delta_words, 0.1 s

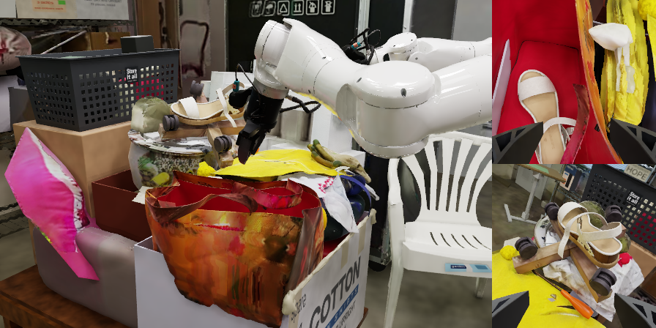R 198 153 1289, -93 32 19, 6 -38 92, 62. L 3 267 971, -28 91 30, 39 -18 90, 62. Camera 764, 0 29 96, 100 1 0

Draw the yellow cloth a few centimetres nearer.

R left 19 down 19 away 4 tipaway 6 ccw 3 tipright 6 close 11 L right 38 away 17 cw 9 tipleft 3 close 16
